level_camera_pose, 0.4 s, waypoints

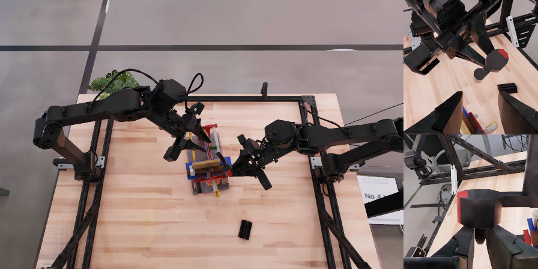R 80 749 233, -86 35 -37, -26 32 91, 8. L 0 683 294, 77 53 -34, -41 1 -91, 27. Camera 1029, -1 90 43, 100 1 0
R520687308414535463474532591008 L500671323577553466459501409027

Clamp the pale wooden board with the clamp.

R520687309414535463474532591000 L501672323577553465458502409026
